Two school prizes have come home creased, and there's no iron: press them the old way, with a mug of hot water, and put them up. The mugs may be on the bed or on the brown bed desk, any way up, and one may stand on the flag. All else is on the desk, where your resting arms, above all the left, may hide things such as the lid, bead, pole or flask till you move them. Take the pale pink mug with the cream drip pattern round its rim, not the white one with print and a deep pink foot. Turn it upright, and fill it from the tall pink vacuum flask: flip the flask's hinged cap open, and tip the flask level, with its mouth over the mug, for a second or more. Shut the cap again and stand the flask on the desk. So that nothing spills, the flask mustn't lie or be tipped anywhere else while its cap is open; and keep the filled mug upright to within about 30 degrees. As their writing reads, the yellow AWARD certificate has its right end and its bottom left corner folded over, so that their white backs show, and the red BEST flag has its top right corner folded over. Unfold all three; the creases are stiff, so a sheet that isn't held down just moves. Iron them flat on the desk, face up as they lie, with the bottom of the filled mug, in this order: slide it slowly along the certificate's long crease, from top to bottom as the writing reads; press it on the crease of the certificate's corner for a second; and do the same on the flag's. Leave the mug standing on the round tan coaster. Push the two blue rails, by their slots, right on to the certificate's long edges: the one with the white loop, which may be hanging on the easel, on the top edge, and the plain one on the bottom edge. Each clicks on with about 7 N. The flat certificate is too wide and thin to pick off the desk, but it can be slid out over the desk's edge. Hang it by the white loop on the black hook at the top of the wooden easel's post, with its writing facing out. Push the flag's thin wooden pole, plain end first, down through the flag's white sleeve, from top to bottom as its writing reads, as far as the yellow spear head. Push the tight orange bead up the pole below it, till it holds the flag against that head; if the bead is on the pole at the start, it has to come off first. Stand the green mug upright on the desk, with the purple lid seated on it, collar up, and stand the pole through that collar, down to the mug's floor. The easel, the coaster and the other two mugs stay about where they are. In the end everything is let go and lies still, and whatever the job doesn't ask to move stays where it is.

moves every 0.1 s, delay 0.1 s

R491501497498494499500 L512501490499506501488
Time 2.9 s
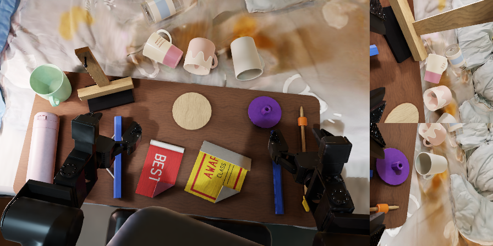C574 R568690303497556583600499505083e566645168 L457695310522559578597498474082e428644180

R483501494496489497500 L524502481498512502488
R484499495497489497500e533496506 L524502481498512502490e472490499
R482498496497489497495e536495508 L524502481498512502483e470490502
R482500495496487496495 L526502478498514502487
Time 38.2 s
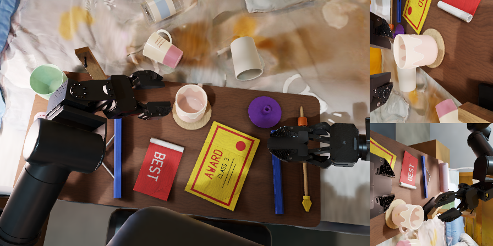C574 R546668285409540510510499599000e628609204 L488678318567568531468488594039e416649222

L476494482504515511507
L476494483505515511509
L476494483504515511507
L475496483504514511508
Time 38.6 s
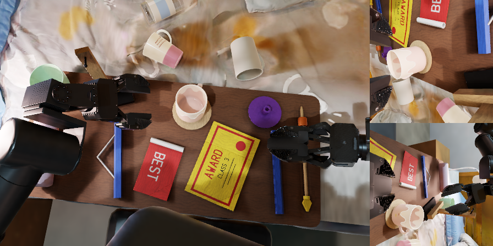C574 R546668285409540510510499599000e628609204 L478675310560577520496477597049e401641223

L475497485504514511506
L475499484504515511507
L474499486504515511505e471470499
L473501486504515511507e472468500
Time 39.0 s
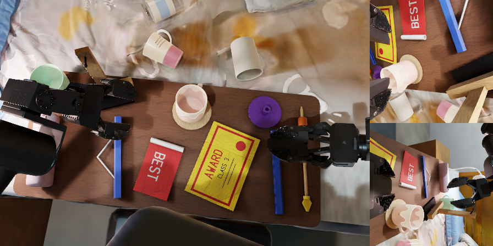C574 R546668285409540510510499599000e628609204 L468674303552584514521472594057e391632222

L473502488504515511505
L473504488504514511506
L471506489504514511500
L471507489504514511505
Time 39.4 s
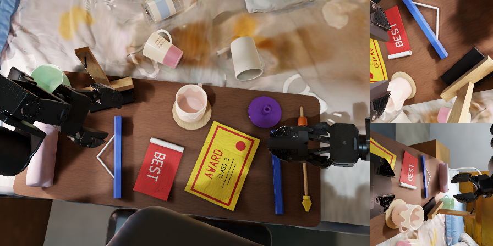C574 R546668285409540510510499599000e628609204 L458675298541591510545470584063e382620222

L471507490504514511500e482466501
L471507490503514511500e483464503
L470508490503515512500
L471508490504515511505
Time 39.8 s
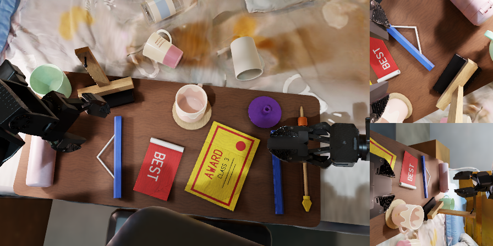C574 R546668285409540510510499599000e628609204 L446677295529595508567474570067e375608222

L471507490504514511505
L471507490504514511506
L472507490504514511500
L471507490504514511505e498493490
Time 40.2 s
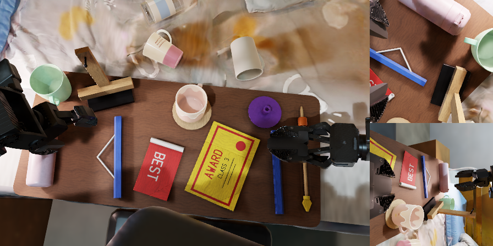C574 R546668285409540510510499599000e628609204 L435680291516598510584481551072e373602220

L472506490504514511500e499495489
L471506490504514511500
L472506490504514511500
L472507490504514511505
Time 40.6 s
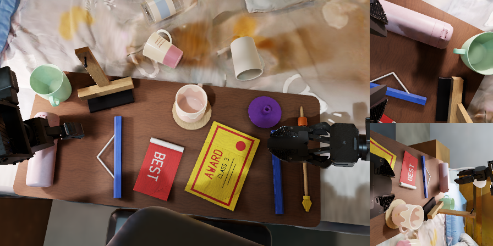C574 R546668285409540510510499599000e628609204 L424682287504599515595492530076e373601215

L472507491504514510500
L475510494503512509505
L478512498503510508500
L482512499502508506500
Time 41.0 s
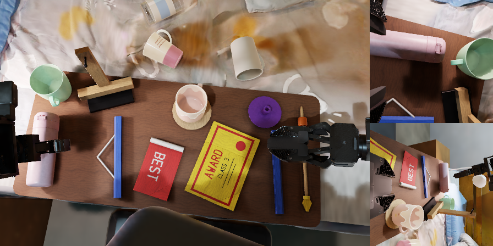C574 R546668285409540510510499599000e628609204 L413686285493597521599504511081e373603210

L489507499501504503500
L492506501501502502500
L492508502501502502500
L493509501500502502500
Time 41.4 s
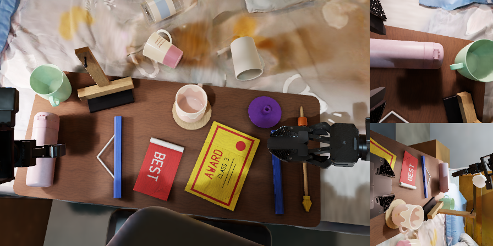C574 R546668285409540510510499599000e628609204 L409689285490596524600509504081e374603208

L494508501500502502500
L495506502
L495506502501501501500
L494506503501502502500
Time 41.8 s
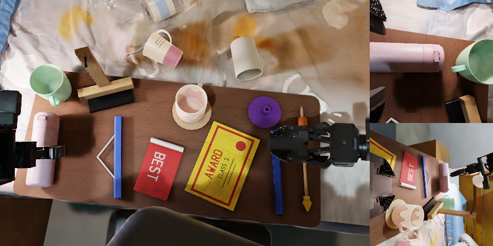C574 R546668285409540510510499599000e628609204 L407692286489596525599511501081e374603209

L495506502e498496503
L497503501
L498501500
hold
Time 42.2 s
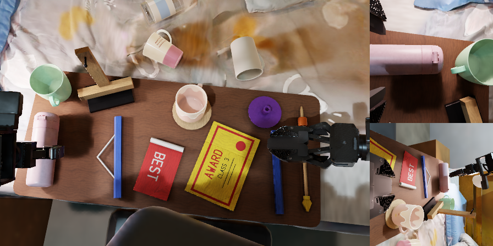C574 R546668285409540510510499599000e628609204 L406694286488596526599512500081e373602210

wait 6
L497512502500499500500
L495523505500497500500
L495527504
L497526505
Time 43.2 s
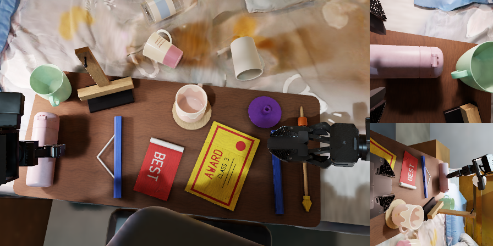C574 R546668285409540510510499599000e628609204 L404700288487596526599512502081e373602212

L497526505
L497526505
L498515503500500500460
L500504501500500500460
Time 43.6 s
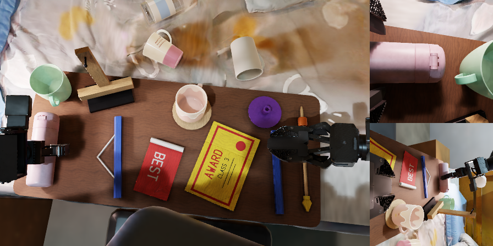C574 R546668285409540510510499599000e628609204 L403709290487596526599512503081e373603217

L501500501500500500460
L500500501500500500460
L500500500500500500460
L500500500500500500460
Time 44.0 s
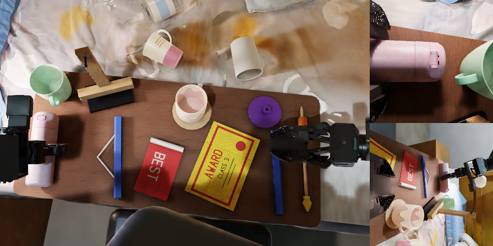C574 R546668285409540510510499599000e628609204 L403710290487596526599513503064e373603217

L503485498504504497490
L505470496507507494490
L503469495507507494490
L503470494508507494490
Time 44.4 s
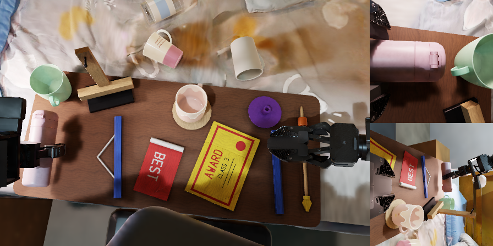C574 R546668285409540510510499599000e628609204 L405705290493595531600508497064e373600212

L508466496510508492490
L506474498508505494490
L509480499508506495490
L519480499510510492490
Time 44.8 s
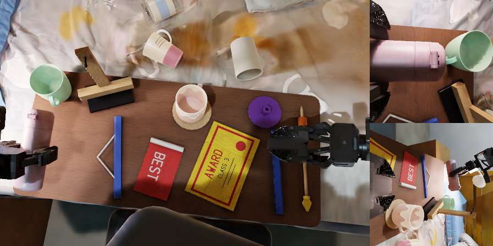C574 R546668285409540510510499599000e628609204 L407693288508590542599497486064e376601193

L525483500511510491490
L527487501512509491490
L532490501511510490490
L533493500511510490490
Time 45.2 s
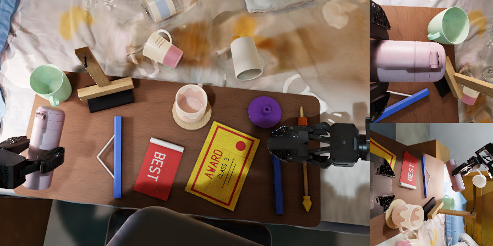C574 R546668285409540510510499599000e628609204 L418686288527580553595487470064e381600183

L533494501511510490490e511505486
L534494500510510490490
L532493502511510490490
L533492502512510490490
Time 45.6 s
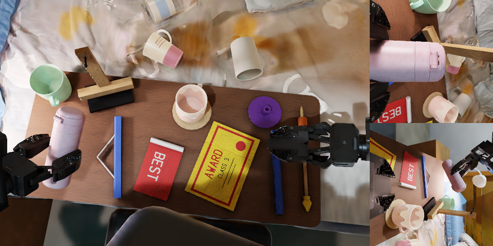C574 R546668285409540510510499599000e628609204 L432683288547566559586480453064e384602178

L532494501511510490490
L533493502511510490490
L533493503511510490490
L534492503512511490490
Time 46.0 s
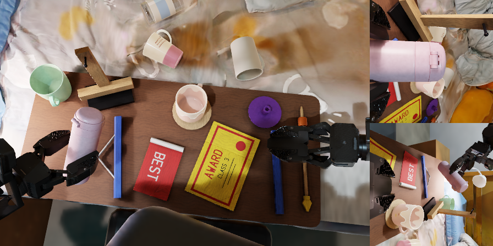C574 R546668285409540510510499599000e628609204 L443681289562550560576477439064e386605177

L533492504512511490490
L533491504511510490490
R486495502500498501500 L529492504510509491490e512528509
R472490505500496503500 L525493504509507492490e513526508
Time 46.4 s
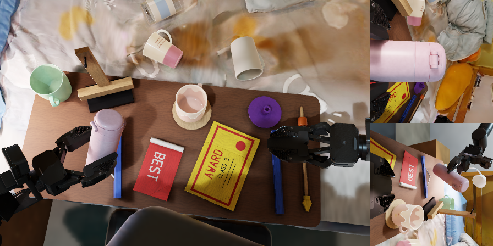C574 R545668286409540509510499600000e627610205 L458678289579529554560478423064e388615182

R465486505500495504500 L523494505508506493490
R480492504500497502500 L515495503505504495490
R480492504500496501500 L514495503505504495490
R472491505500495502500 L519494504507506494490
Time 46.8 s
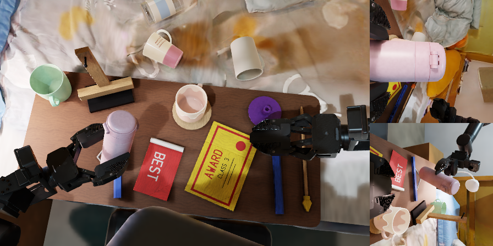C574 R535664288407536504505500600000e624616209 L466677289585518549552480417064e392624185

R465486506500495503500 L524494505508507493490
R480491503500497502500 L515495504505504495490
R480491503500497502500 L516497504505504495490
R472491504500496502500 L521497505508506494490
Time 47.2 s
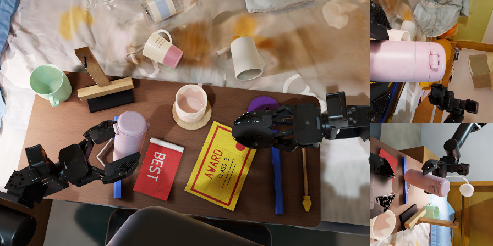C574 R524660290406533499499500600000e619623214 L473676289590507543544483412064e397631189

R466487505500495503500 L525496506509507493490
R467491503500496502500 L527496508509507492490
R472496502500497501500 L528498508509507492490
R477498500 L525499507507506493490
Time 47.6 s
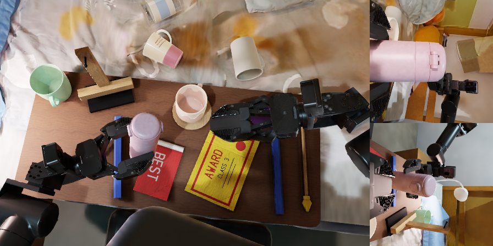C574 R512656292405531494494500600000e614628221 L482676290594494533533490406064e404640196

R487499500e491509503 L514497506504503496490
R491500499e493507500 L511497505504503497490
R491501499 L512498504505503497490
R491502498 L514498504504503496490
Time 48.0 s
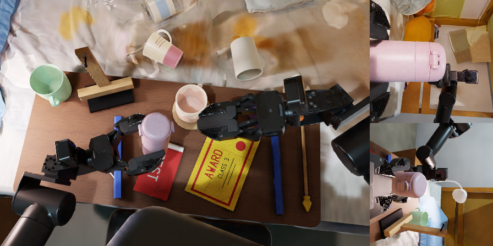C574 R506656293405530493493500600000e610631223 L488676291595487527527494404064e411646202

R492502498 L511497504503503496490
R493501499 L509497504503502497490
R494500499 L508497504503501498490
R494500498 L508497503503502498490
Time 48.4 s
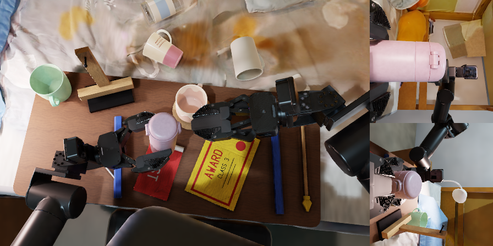C574 R503656293405530493493500600000e609632224 L492676292596482523523497403064e416649206

R494501499 L509497503503502497490
R496501499 L507497503502501497490
L504497502
L501497501
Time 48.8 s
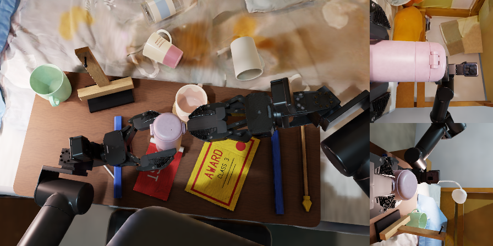C574 R501656292405530493493500600000e608633224 L495677293596479521521498402064e419650208

L501497501
L501497501
L501497501
L501497501
L501497501
L501498501
L501498501
L500498501
L500498500
hold
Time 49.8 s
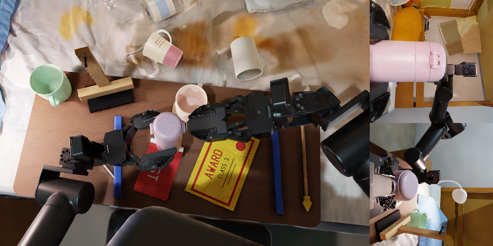C574 R501657292405530493493500600000e608633224 L495676293595478520521499402064e419650209

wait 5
R497500500
R494499499
R492498499
R492498499
R492499499
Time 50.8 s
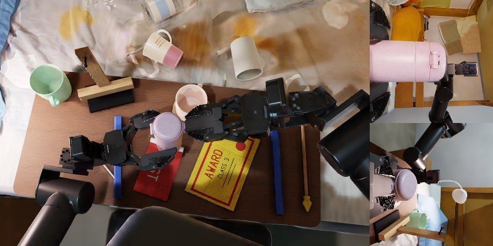C574 R499656292405531493493500600000e607634225 L495676293595478520521499402064e419650209

R500500500
R500500500
hold
hold
